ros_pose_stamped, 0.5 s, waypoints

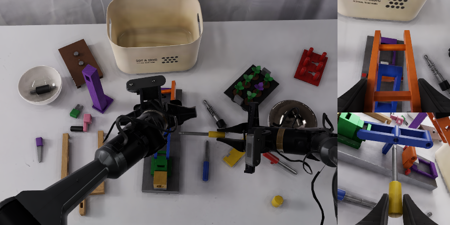R 381 -148 81, 31 84 -44, 87 -6 49, 15. L 421 -3 152, 63 -15 -76, 0 -98 19, 52. Camera -3 -4 968, 45 -1 -89, -3 -100 0
right_pose: {position: {x: 0.3812, y: -0.1478, z: 0.0813}, orientation: {x: -0.529, y: -0.664, z: -0.502, w: 0.167}}
right_gripper: {position: 0.0147}
left_pose: {position: {x: 0.4209, y: -0.0033, z: 0.1522}, orientation: {x: 0.938, y: 0.030, z: 0.334, w: 0.089}}
left_gripper: {position: 0.0525}

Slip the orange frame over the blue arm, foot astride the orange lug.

right_pose: {position: {x: 0.3818, y: -0.1480, z: 0.0814}, orientation: {x: -0.529, y: -0.664, z: -0.502, w: 0.166}}
right_gripper: {position: 0.0000}
left_pose: {position: {x: 0.4219, y: -0.0014, z: 0.1346}, orientation: {x: 0.937, y: 0.039, z: 0.334, w: 0.097}}
left_gripper: {position: 0.0109}
